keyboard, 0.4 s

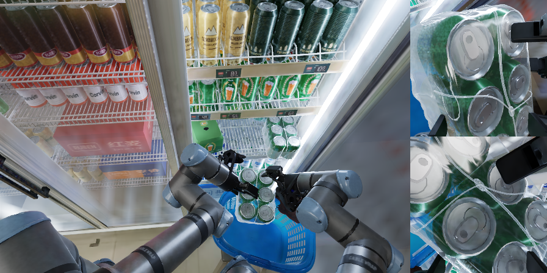R 248 782 350, -44 82 36, -53 -56 64, 88. L 161 779 308, 65 75 -12, 65 -63 -42, 88. Camera 890, 0 80 60, 100 0 0

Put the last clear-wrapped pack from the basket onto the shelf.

R> a1 r3 w8 x1 L> r3 w6 i1 q1
